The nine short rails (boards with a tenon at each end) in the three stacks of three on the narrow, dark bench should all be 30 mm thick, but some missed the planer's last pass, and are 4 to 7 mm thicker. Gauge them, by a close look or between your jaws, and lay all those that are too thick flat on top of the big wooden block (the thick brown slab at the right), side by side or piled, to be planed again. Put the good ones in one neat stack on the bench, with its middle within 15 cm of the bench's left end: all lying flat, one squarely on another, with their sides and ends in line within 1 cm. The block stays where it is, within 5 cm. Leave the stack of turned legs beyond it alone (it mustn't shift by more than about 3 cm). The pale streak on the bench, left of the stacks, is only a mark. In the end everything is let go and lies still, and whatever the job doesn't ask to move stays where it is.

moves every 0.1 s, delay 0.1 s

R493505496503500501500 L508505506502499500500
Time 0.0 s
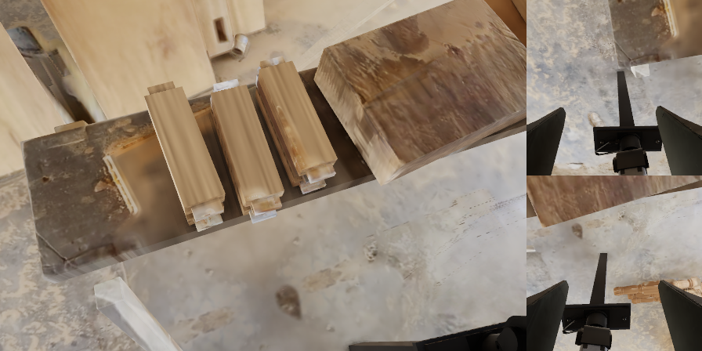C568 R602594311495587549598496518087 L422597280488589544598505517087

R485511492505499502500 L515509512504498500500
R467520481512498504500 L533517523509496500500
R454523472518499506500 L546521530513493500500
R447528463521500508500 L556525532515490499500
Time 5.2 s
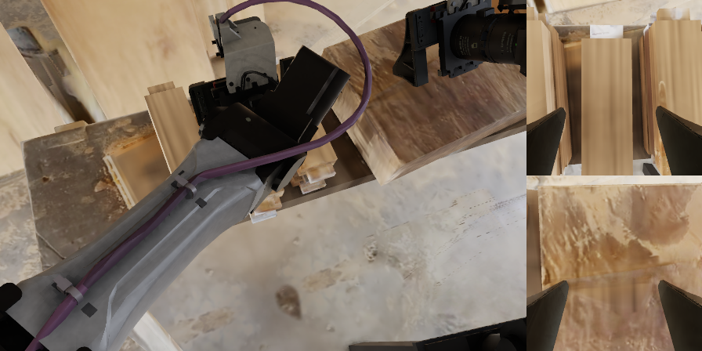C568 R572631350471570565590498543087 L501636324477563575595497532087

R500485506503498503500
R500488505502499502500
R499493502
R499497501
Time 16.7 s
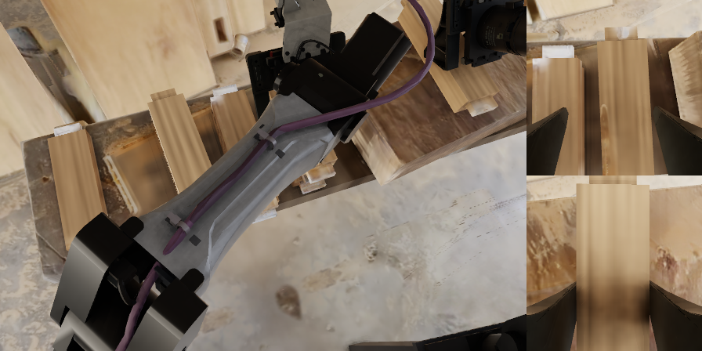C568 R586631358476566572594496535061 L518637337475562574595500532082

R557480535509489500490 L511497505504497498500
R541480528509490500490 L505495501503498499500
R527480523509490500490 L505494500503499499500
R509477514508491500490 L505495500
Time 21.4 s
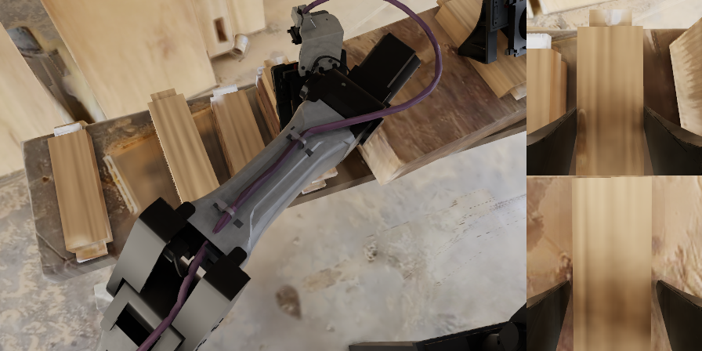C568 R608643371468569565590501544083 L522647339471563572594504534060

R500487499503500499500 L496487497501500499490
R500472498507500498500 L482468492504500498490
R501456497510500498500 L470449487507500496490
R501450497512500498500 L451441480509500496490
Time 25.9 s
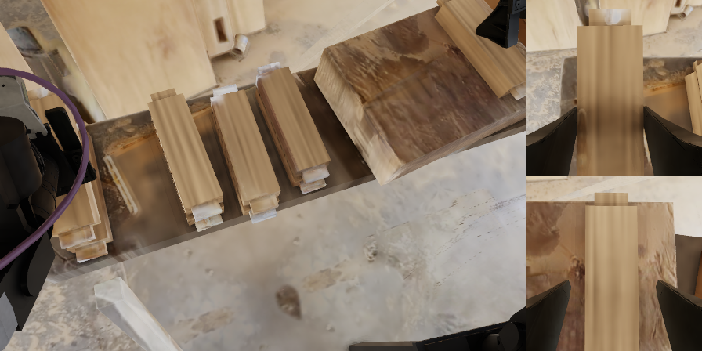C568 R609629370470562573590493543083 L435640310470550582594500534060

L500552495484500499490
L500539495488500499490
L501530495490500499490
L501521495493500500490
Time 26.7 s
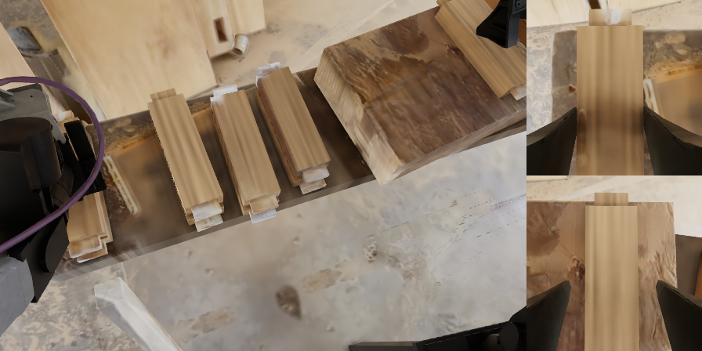C568 R609629370470562573590493543083 L435653310471561574594504534060

L500513496496500500523
L500512496496500500517
L500511496496500500500
L500508496497500500500
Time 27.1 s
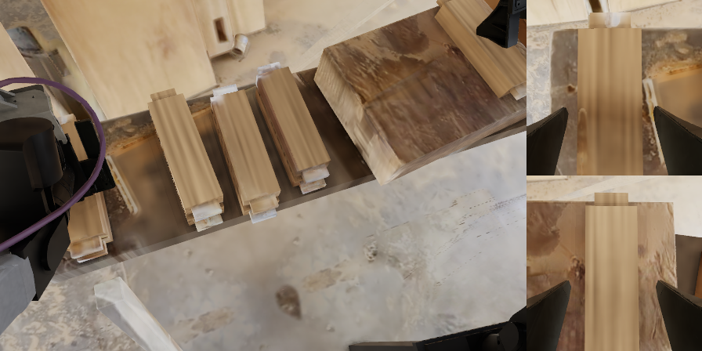C568 R609629370470562573590493543083 L435655310471562573594504534082

L500505496
L500495497501500500500
L501486498503500500500
L504463500509500500500
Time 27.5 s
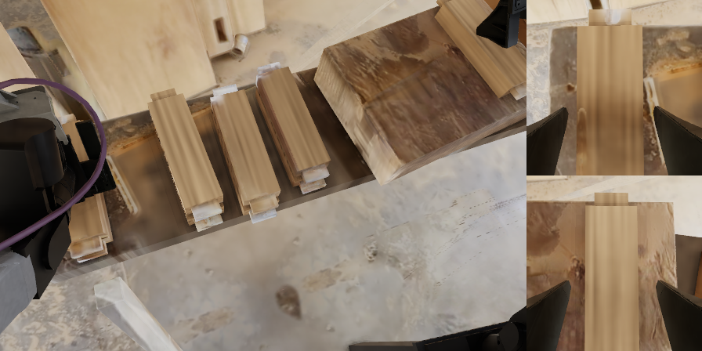C568 R609629370470562573590493543083 L435655309471563572594505534082

L508441503515500500500
L520436509516500500500
L533443514514500499500
L550467516507499497500
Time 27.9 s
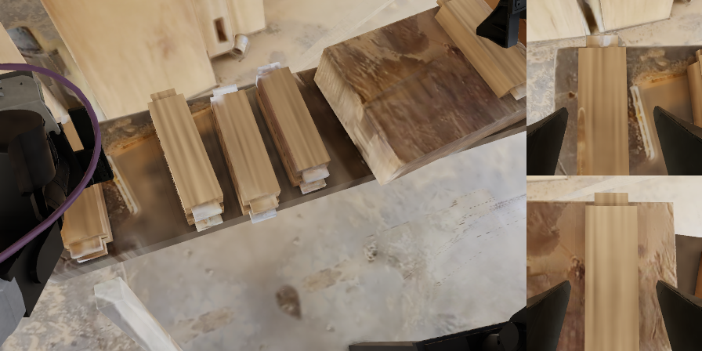C568 R609629370470562573590493543083 L441639312473552581595501531082

L558484516502497495500
L564493519500496495500
L565497519499495494500
L565496520500494494500
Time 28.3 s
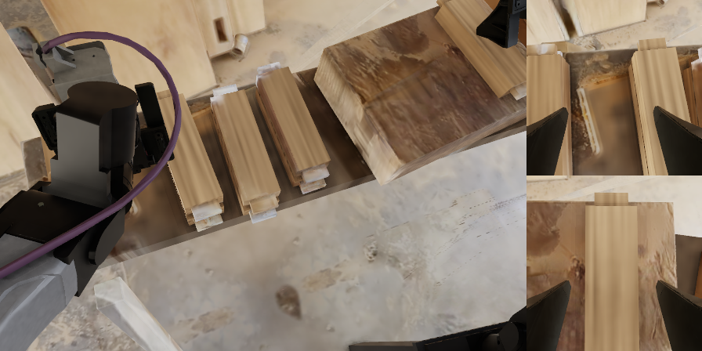C568 R609629370470562573590493543083 L461636317478555581596499528082

L565494521501494494500
L566494521501494494500
L567495520501494494500
L558505518499494495500
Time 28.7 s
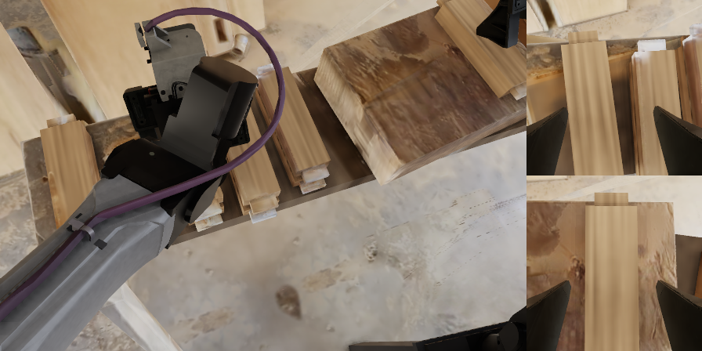C568 R609629370470562573590493543083 L485636323480559579596496527082

L548515516498494497500
L527522510497494500500
L513524505497495501500
L503514502499496501500
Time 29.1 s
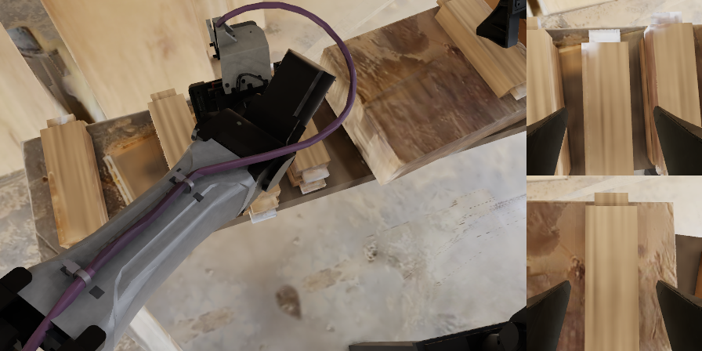C568 R609629370470562573590493543083 L501642327479563575596496529082

L501504501500497501500
L501498501
L501497501
hold
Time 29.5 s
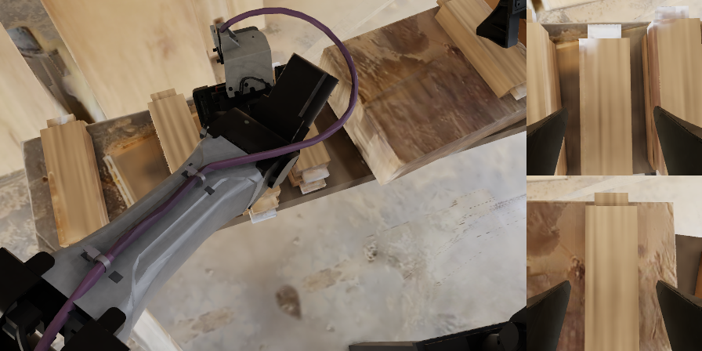C568 R609629370470562573590493543083 L501644328478563574595497531082

hold
hold
hold
hold
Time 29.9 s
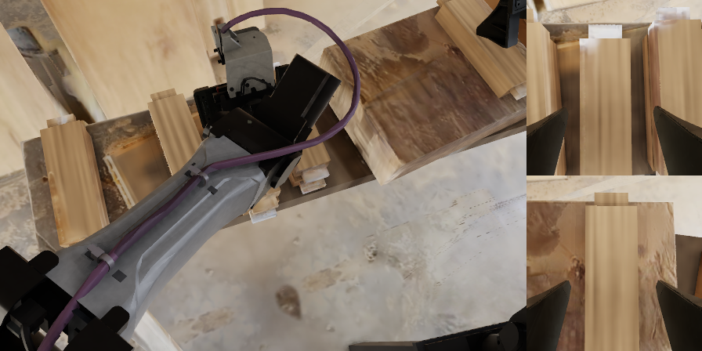C568 R609629370470562573590493543083 L501644327477563574595498532082

hold
hold
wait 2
L500515499498500501494
L499528499495500503494
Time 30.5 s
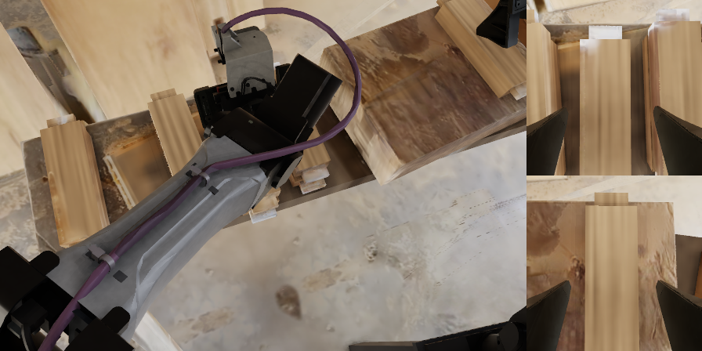C568 R609629370470562573590493543083 L501644327476563574595498533081

L499535498493500504500
L498535497493500504500
L499524498496500503500
L499515498497500502500
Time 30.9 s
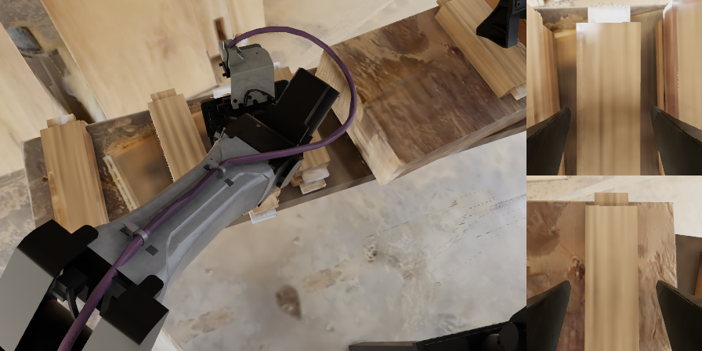C568 R609629370470562573590493543083 L501655327473567569594505533077

L499508499
L499504499
hold
hold
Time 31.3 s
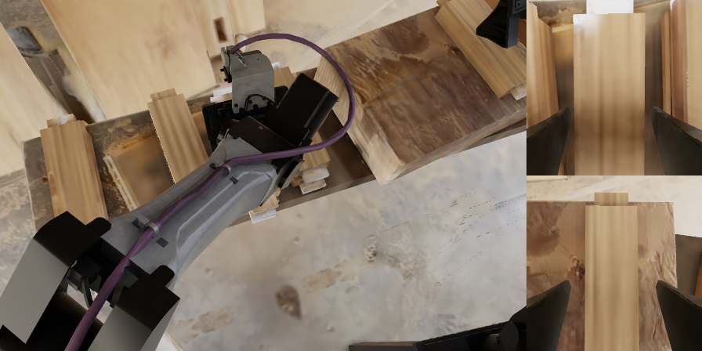C568 R609629370470562573590493543083 L501657327472568568594506532077

R492498496
R483496492501500501500
R463497483 L500501499500500500469
R444493476502501502500 L500501500500500500469
R431484471504502502500 L499501500500500500483
R430480470504504502500 L500501499500500500486
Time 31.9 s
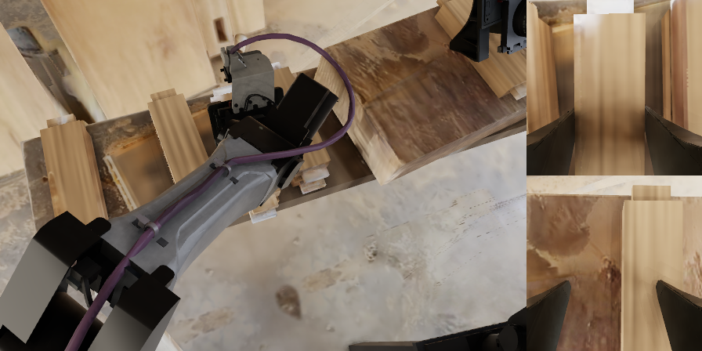C568 R596634366468564570589495546083 L501657327472568568594506533061

R433485469503506503500 L500490499501500499486
R435491470502507503500 L499480500502500498486
R437494469501508503500 L496454499505500496490
R437494470501508503500 L493428499508500495490
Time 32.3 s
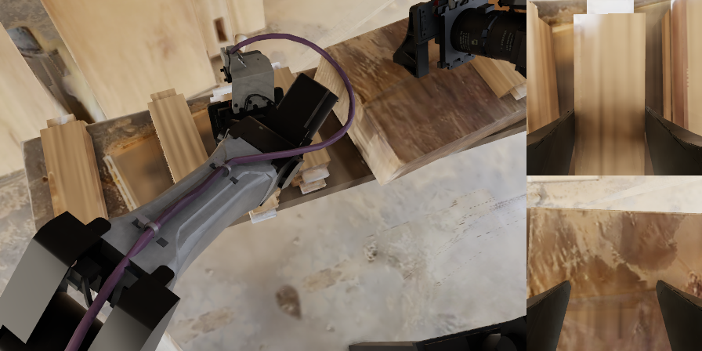C568 R566634355465563569588497547083 L500657325471569567594508533061

R437493471502508504500 L482409499513500492490
R438492473503509504500 L473396502517500490490
R439493473502509504500 L450417494515500493490
R439496474502510504500 L428451485510500498490
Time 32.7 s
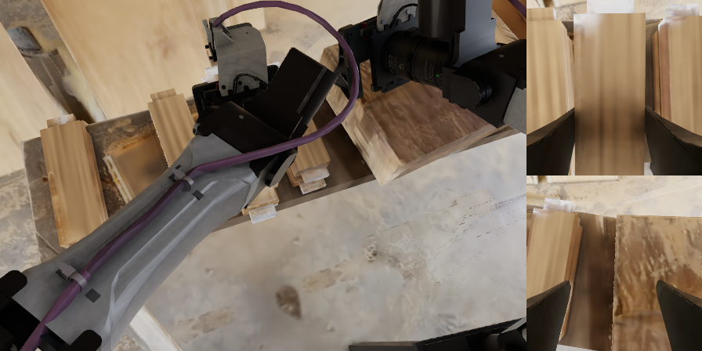C568 R542634344464563569588498547083 L494632324477562575594496533061

R437498477501510504500 L417486477504500503490
R434498481502510504500 L418502473501502505490
R433494482502509505500 L421503473501504505490
R433493482503509505500 L423499473503505504490
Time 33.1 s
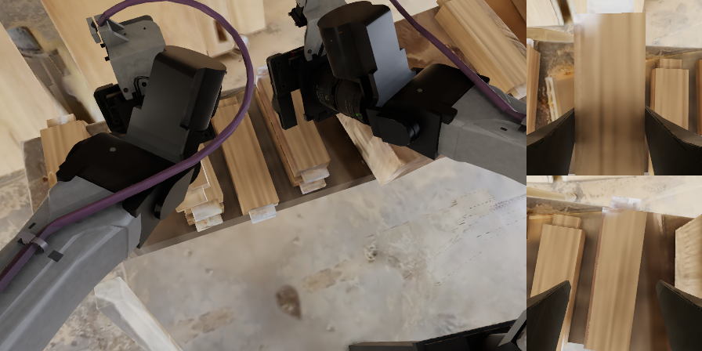C568 R521638335466564569589499545083 L469632318472559575593497538061

R432493482503509506500 L426497475503505504490
R431495481502509506500 L430498475503506505490
R433496481502508505500 L448498481502507504490
R434497482502508505500 L464497485502508503490
